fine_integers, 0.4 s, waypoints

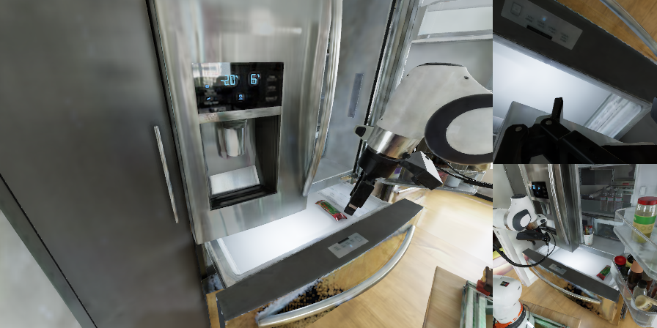R 387 34 167, 24 8 -97, -22 98 3, 88. Camera 257 531 499, 66 -61 -43, -69 -73 -2
38725,3430,16682,-3141,28707,838,8785

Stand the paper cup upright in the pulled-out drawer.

48722,-11550,15094,-5110,24262,1798,8785
